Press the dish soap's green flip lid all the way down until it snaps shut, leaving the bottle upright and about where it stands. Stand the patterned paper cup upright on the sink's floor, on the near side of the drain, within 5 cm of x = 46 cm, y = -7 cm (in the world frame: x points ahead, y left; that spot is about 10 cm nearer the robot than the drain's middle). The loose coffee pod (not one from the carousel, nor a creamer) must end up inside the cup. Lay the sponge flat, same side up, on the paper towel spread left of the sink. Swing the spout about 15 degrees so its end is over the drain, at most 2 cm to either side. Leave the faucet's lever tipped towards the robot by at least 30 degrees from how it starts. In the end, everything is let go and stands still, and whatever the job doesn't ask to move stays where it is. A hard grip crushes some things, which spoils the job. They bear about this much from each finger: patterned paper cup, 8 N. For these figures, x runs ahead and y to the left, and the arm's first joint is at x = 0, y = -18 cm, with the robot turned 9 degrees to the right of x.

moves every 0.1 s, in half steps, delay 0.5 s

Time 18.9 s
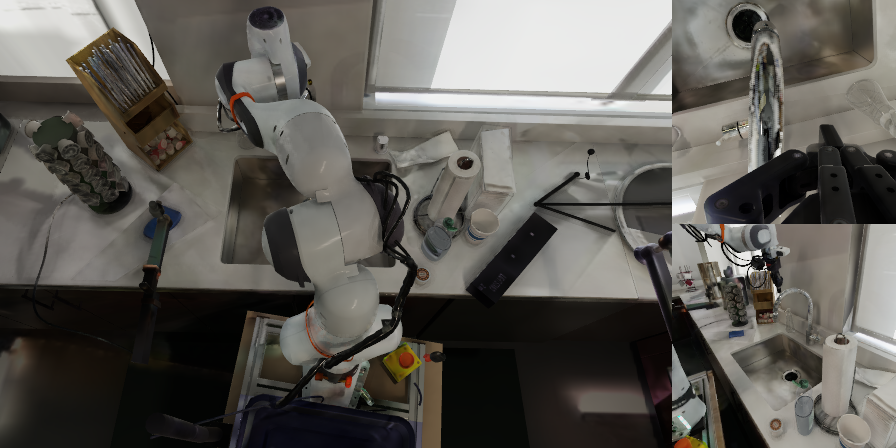C564 R467728441495599516403491524000e505648315

R498502504
R520502503
R537502500
R549500499
R551500495
R544498493
R536496489
R531496485
R524496485
R521496485
R521496485
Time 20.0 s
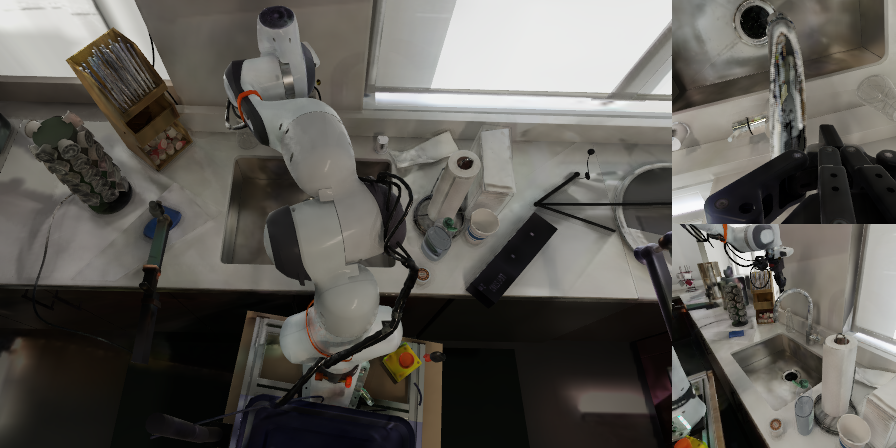C564 R474729442496599516403492525000e506648315

R524496485
R524496485
R518494487
R511494487
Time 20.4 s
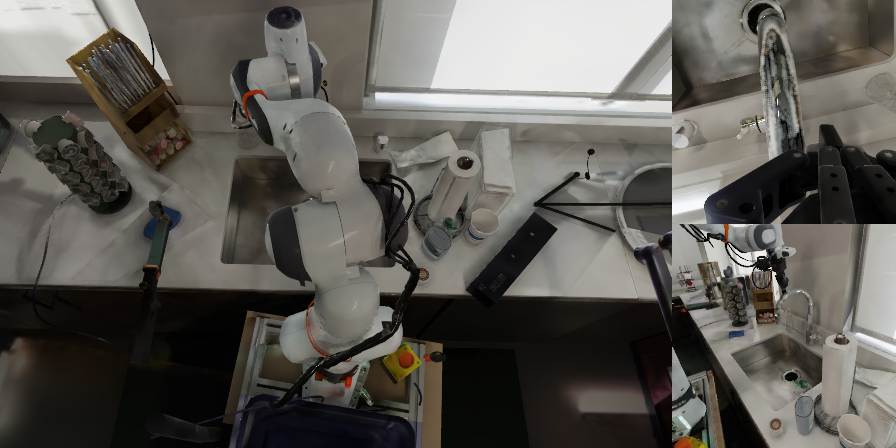C564 R477729442497599516403493525000e506647315

R506494488
R503496488
R503496488
R503496488
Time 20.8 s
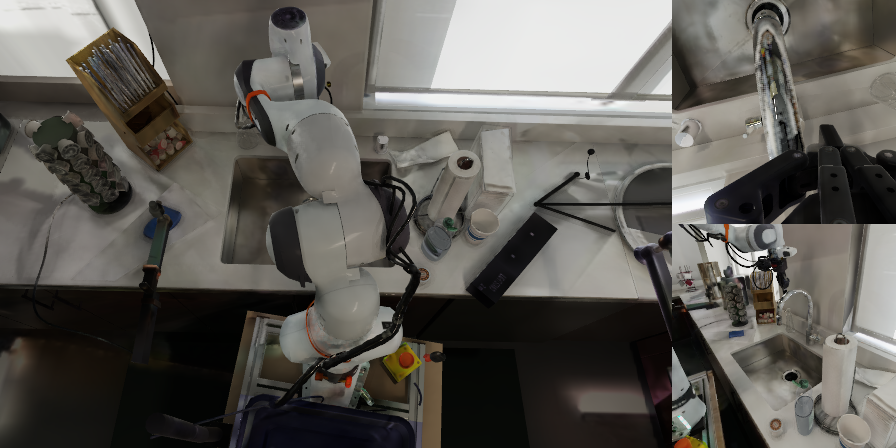C564 R480729442497599516403493525000e507647314

R503496490
R500498493
R498500497
R496502501
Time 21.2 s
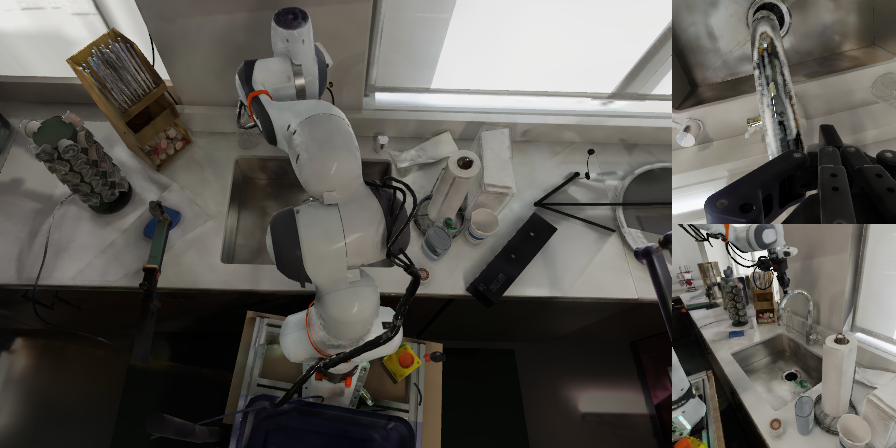C564 R480729441496599516403492524000e507647313

R494502502
R495500504
R495500504
R498500504
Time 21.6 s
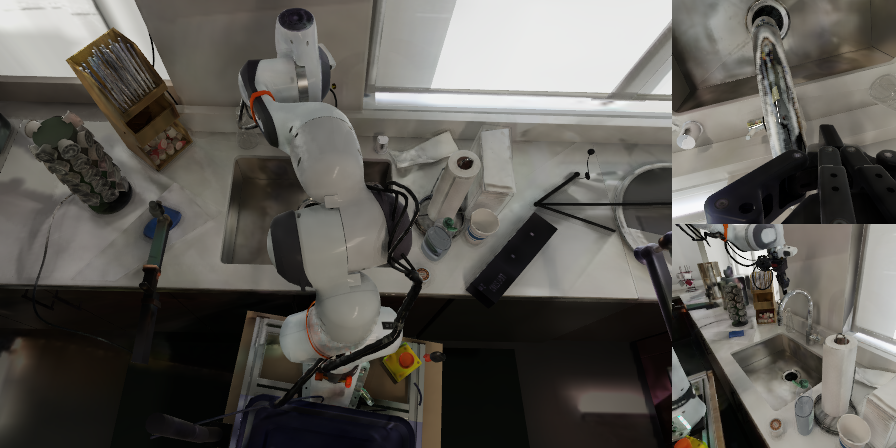C564 R481728440495599516403491524000e507646312

R498500504
R501500504
R501500504
R500500503
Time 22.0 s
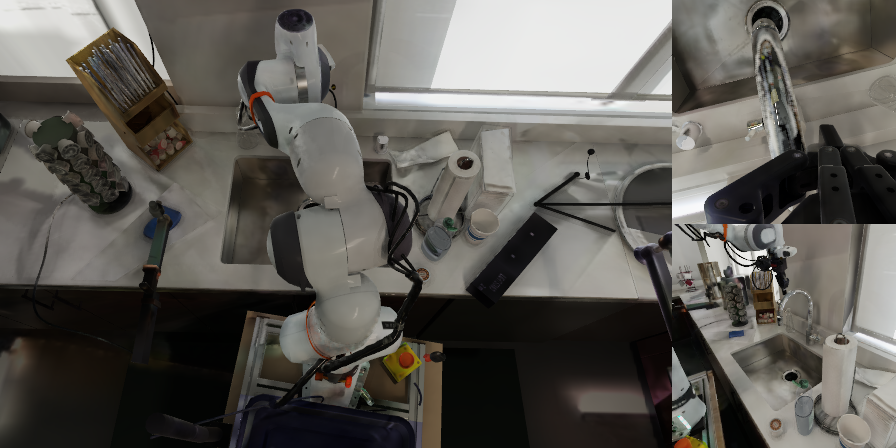C564 R481728439495599516403491524000e507646312

R498500504
R498500504
R498452511
R498404518501500502500
R522404534501498502500
R548424542
R564458545497496500500
R575496552497496500500
R575518556
R574530558
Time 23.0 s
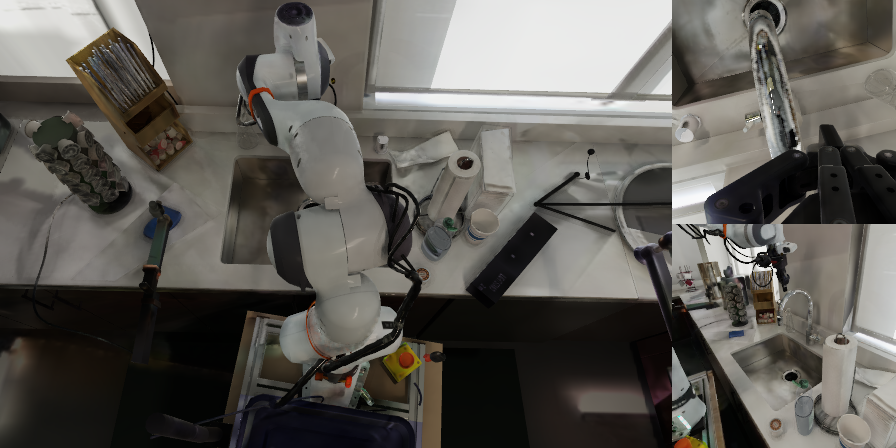C564 R481720442494598519403490524000e507647312

R568542560498496504500
R562550561500494507500
R557556562503494510500
R547566558503492515500
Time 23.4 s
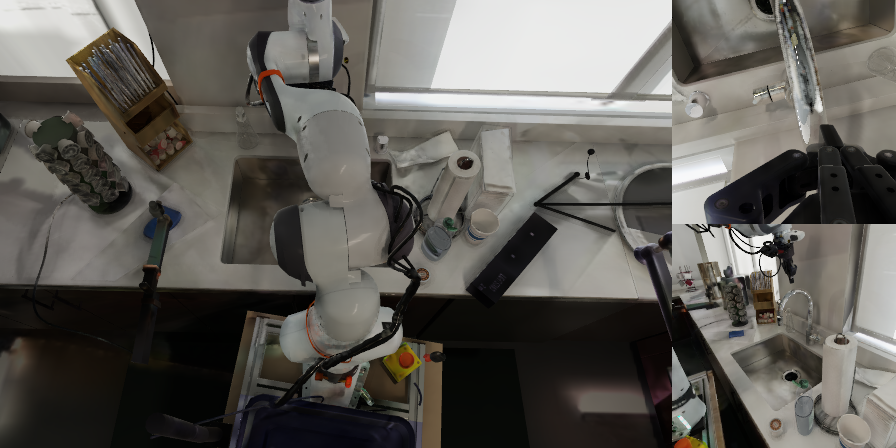C564 R491715449494598520403490523000e508647315

R537574555503492518500
R529578550502492520500
R521584546502492520500
R517586544504492519500
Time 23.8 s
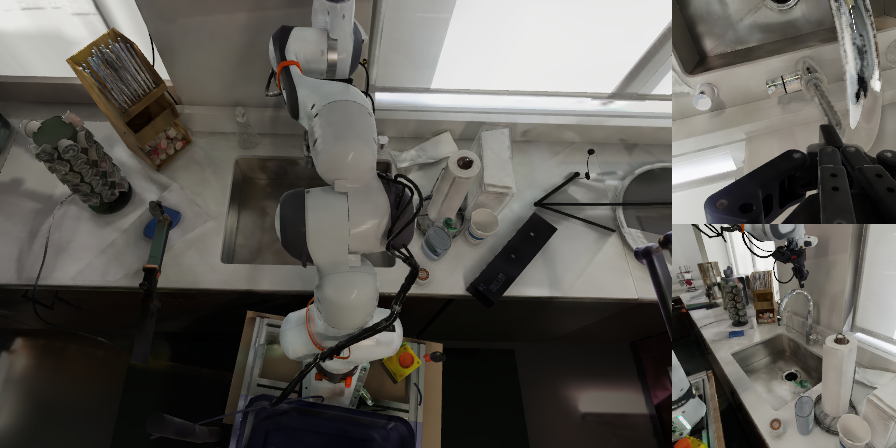C564 R500723456491598520403487522000e510650323

R513588542504492519500
R509588540504492519500
R507588540504492522500
R507586540504492522500
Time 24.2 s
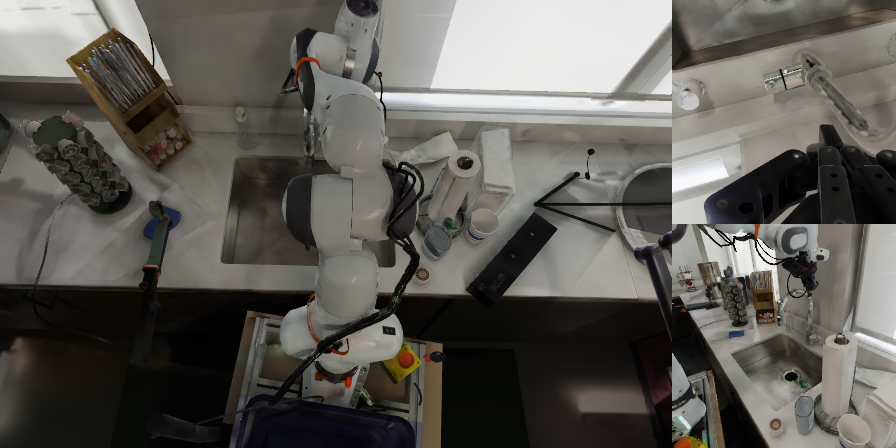C564 R505735462481596520404477519000e512653330

R505582541505492521500
R507574540506492518500
R503564538505492516500
R500550534503494515500
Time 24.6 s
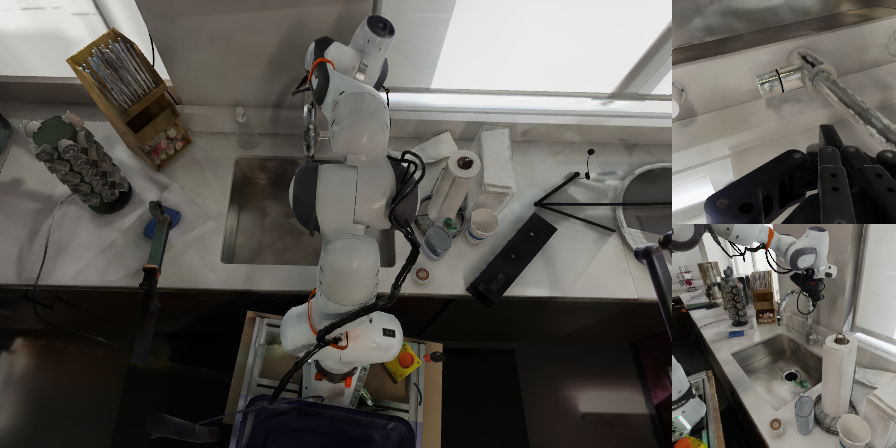C564 R507749467472594521407468516000e514658337

R501538532504494512500
R499518526504496509500
R499512523503496508500
R498510521503496508500
